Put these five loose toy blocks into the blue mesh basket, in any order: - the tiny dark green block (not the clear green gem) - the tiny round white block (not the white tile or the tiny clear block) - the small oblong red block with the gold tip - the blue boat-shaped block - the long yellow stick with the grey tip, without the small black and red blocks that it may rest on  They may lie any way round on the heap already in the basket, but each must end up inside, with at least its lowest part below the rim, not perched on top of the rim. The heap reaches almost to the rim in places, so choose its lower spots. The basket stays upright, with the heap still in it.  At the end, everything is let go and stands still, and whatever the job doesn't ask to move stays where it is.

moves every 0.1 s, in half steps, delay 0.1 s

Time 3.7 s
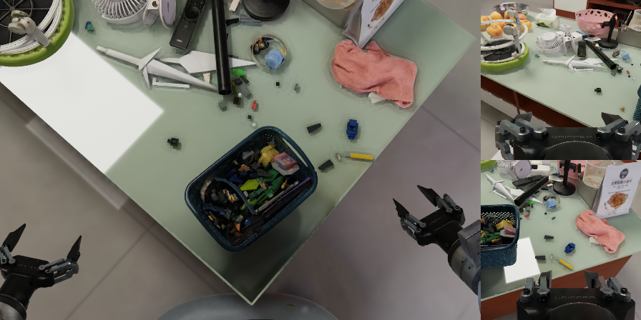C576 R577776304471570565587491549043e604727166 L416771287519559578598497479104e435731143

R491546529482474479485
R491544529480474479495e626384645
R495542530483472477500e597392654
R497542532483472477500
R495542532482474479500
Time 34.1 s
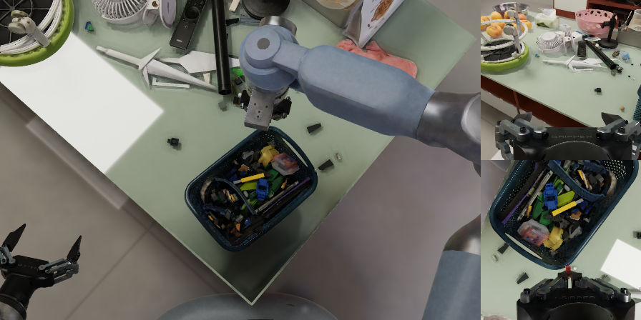C576 R512786340500600500403500525006e587684298 L416771287519559578598497479104e435731143

R505516427
R505518433
R503514451e509490496
R501520471e500492500
R502526484
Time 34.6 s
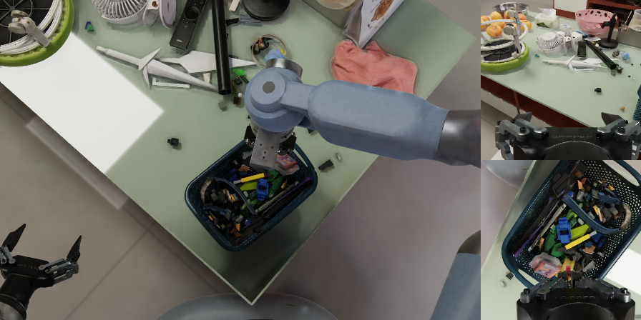C576 R514790325499600499403499525006e593683296 L416771287519559578598497479104e435731143

R502528484
R502526484
R501520488
R500516492
R500512492
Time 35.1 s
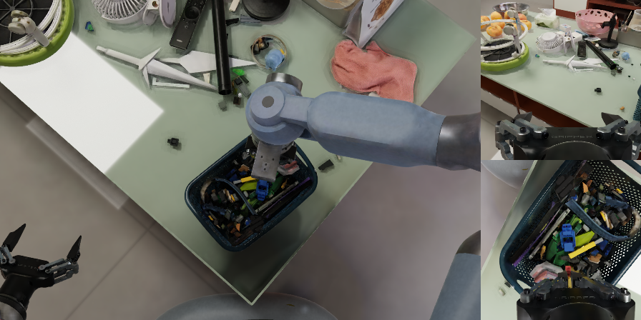C576 R514795322499600500403500524006e593685296 L416771287519559578598497479104e435731143

R499512494
R500512492
R500514492
R499510494
R500506498500500500514
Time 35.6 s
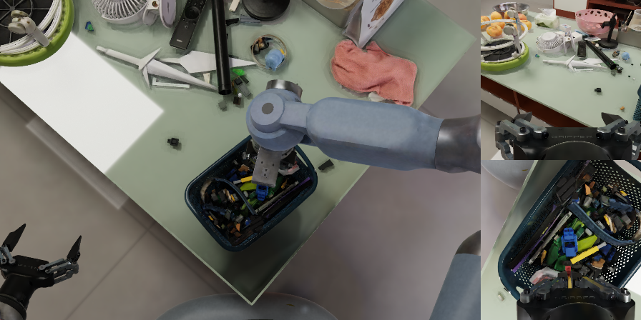C576 R514798320499600500403500524006e593686295 L416771287519559578598497479104e435731143

R500502500500500500513
R500502500500500500510
hold
hold
hold
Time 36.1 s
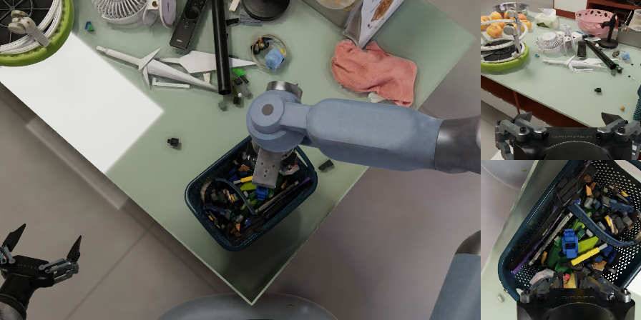C576 R514798320499600499403500524018e593686295 L416771287519559578598497479104e435731143

hold
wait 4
R496470516
R493442531
R480428567
R478436585
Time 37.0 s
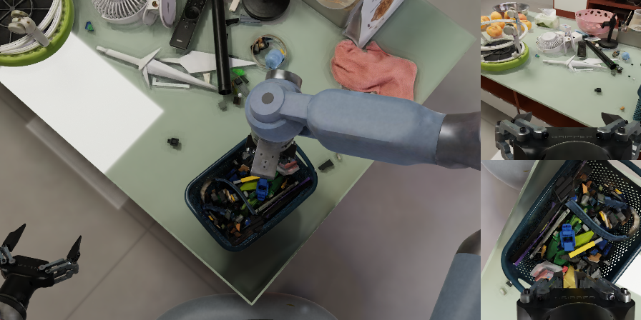C576 R514792324500600499403500524018e592684296 L416771287519559578598497479104e435731143

R479462590
R482484584
R485496572
R487518565
R488538559
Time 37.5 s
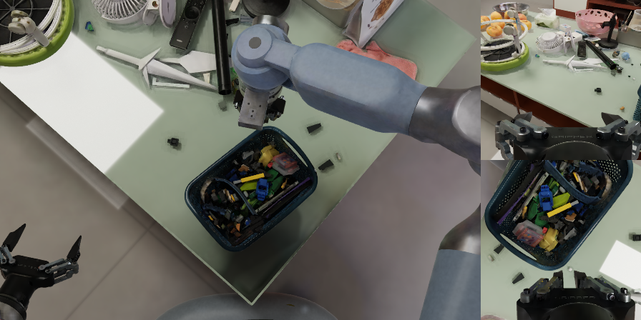C576 R509786343499600500403500524018e582682300 L416771287519559578598497479104e435731143

R490548551
R497556540
R497564530
R499564520
R499540512
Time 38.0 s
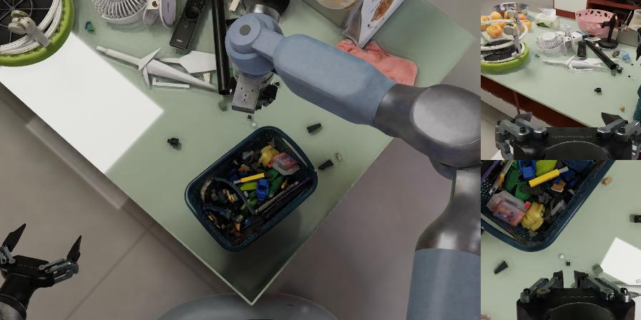C576 R506800353499600500403499524018e573690302 L416771287519559578598497479104e435731143

R503532507
R499534504
R500536500
R500528500e493530496
R500520502e495528495
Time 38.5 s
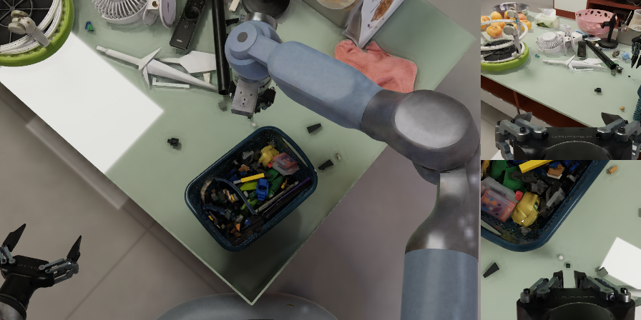C576 R506809355500600500403500524018e569695302 L416771287519559578598497479104e435731143

R496516499
R498512501
R496510501
R498512500
R498512500
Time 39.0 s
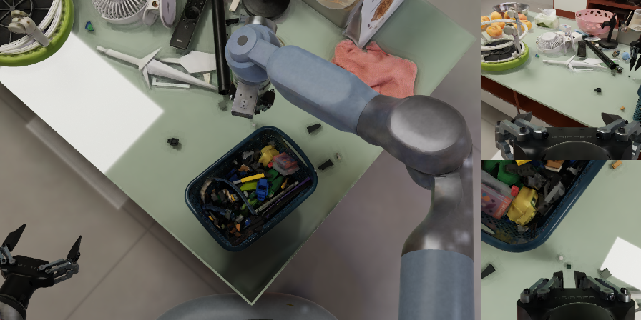C576 R506813355499600500403500525018e568700302 L416771287519559578598497479104e435731143

R500510500
R498504500e499516496
Re501514496
R497500497
hold
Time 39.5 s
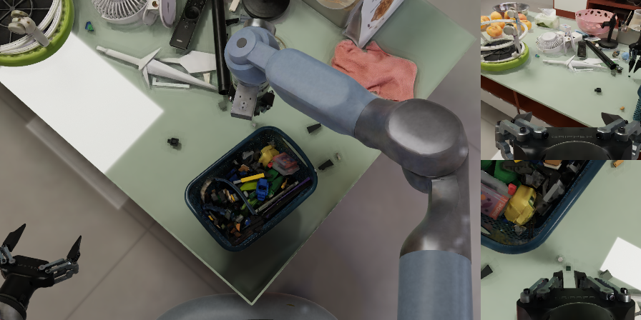C576 R506814355500600500403500525018e568702301 L416771287519559578598497479104e435731143

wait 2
R500512500500506500500
R498526500500512500500
R497530497498508500500
R494524499
R498516501
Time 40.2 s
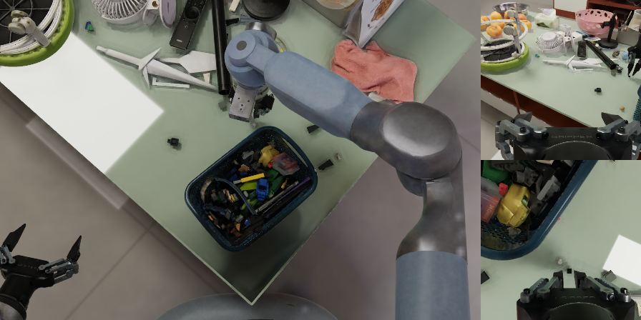C576 R506818355500600499404500529018e566705301 L416771287519559578598497479104e435731143

R500512498
R500506498500500500482e503514495
R498504500500500500482e503514497
R499504498500500500490
R499502498500500500495
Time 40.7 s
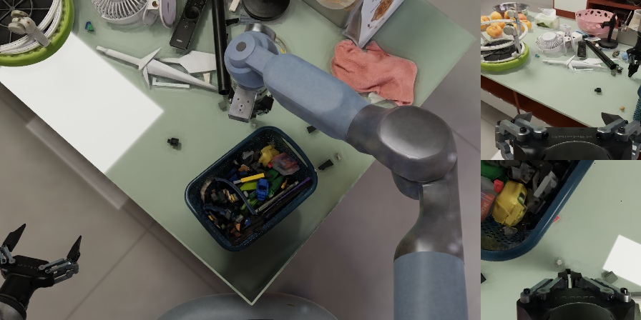C576 R506820356500600499404500529006e566707300 L416771287519559578598497479104e435731143

R499502498500500500495
R499502498500500500495
R499488498
R499474498
R498442501
R497418505
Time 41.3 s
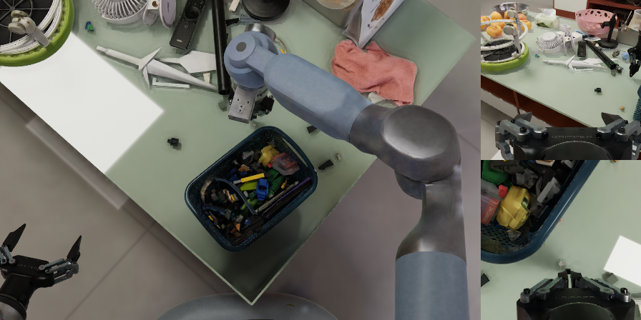C576 R506817354500600499404501530006e567705300 L416771287519559578598497479104e435731143

R496394507
R495384505
R494424507
R492472506
hold
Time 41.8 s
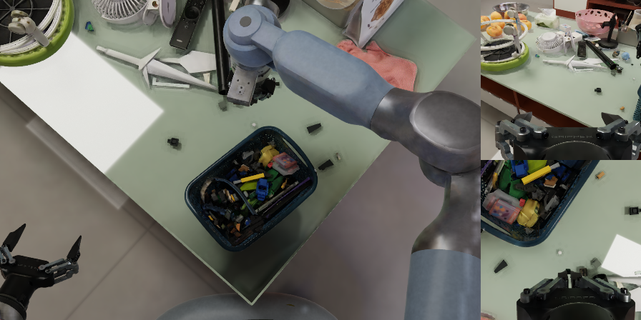C576 R506797355500600499404500529006e573695301 L416771287519559578598497479104e435731143

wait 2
R506470485
R512442468500502500495
R515442452502504500495
R514462440
R515474429500502502495e550460487
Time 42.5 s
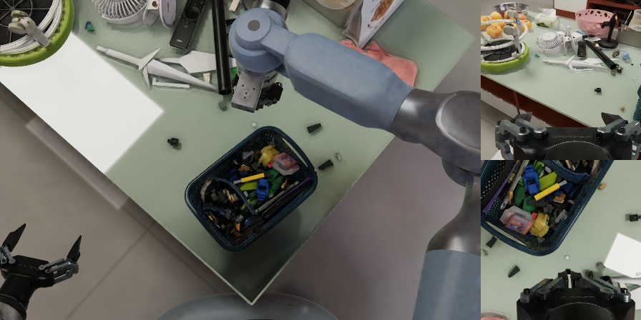C576 R509789348500600499405501532006e581691300 L416771287519559578598497479104e435731143

R506482458e526458494
R514490460
R520498443500502500495
R523500429500504500495
R510498457e521476491
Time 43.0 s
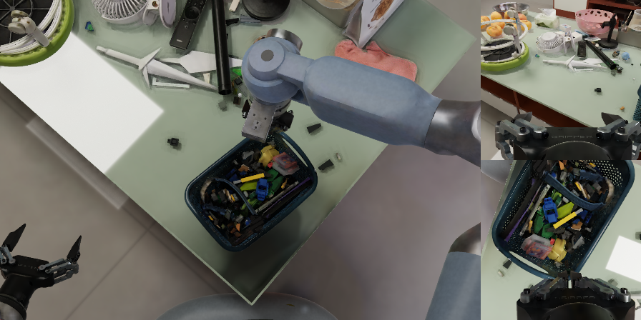C576 R513787334500600499407500536006e590685297 L416771287519559578598497479104e435731143

R510506457e518476492
R518512449502502499495
R521518437
R511512453500502500495
R507520469
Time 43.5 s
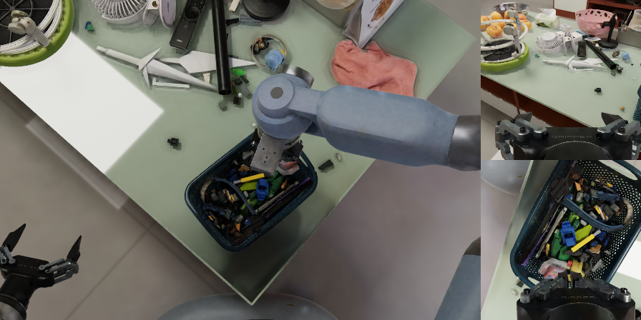C576 R517789322500600499407500538006e597683294 L416771287519559578598497479104e435731143

R505526479
R507528479
R506522485e502498499
R505518489e500494500
R504512493
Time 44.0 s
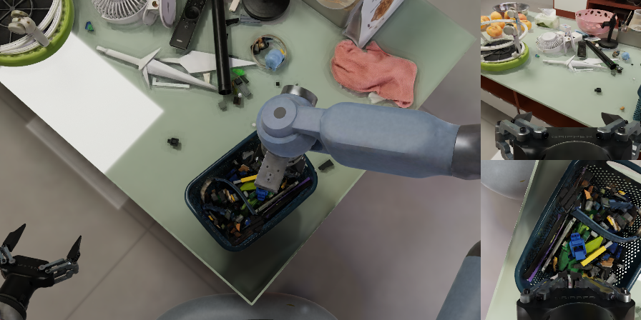C576 R519795316500600499408500538006e598685293 L416771287519559578598497479104e435731143

R501508494500502500495
R501508494
R502510492
R502510492
R501508494
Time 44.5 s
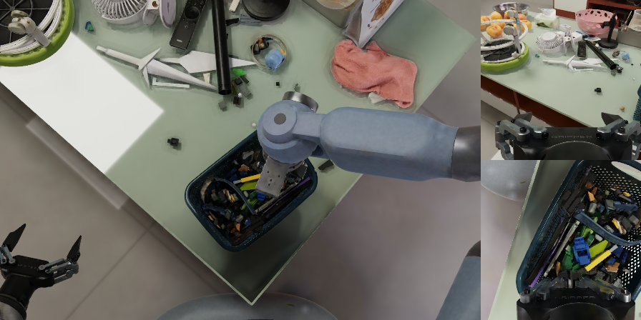C576 R519798315500600499408500539006e598685293 L416771287519559578598497479104e435731143

R500504498502500500514
R502502500502500500509
R502500500500500500506
hold
hold
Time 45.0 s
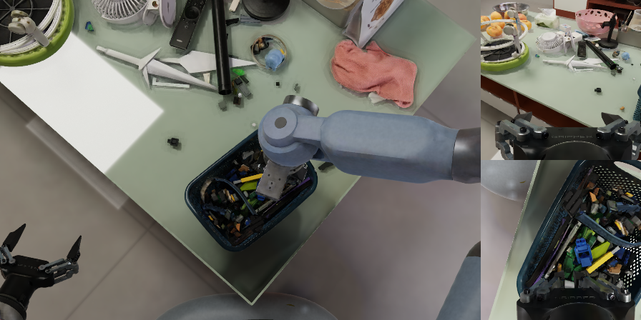C576 R519798314500600500408500539015e598685293 L416771287519559578598497479104e435731143

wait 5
R494470517500496502500
R490438535498492501500
R480426575500488502505
R473434596500486502505
R475460597500488500500
